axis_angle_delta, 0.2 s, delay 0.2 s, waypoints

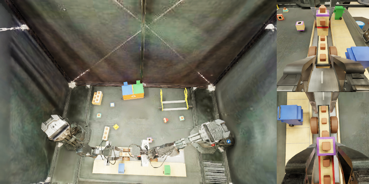R -124 28 114, 0 63 -78, 100 0 0, 31. L -125 129 64, 0 -90 -43, -100 0 0, 31. Camera -224 7 1240, 44 1 -90, 3 -100 0

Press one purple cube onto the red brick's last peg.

right rotation: -0.36 -0.01 0.93 0.2; gripper: 4.7
left position: 0.2 0.2 -0.2; rotation: 0.65 0.76 0.05 0.3; gripper: 5.0
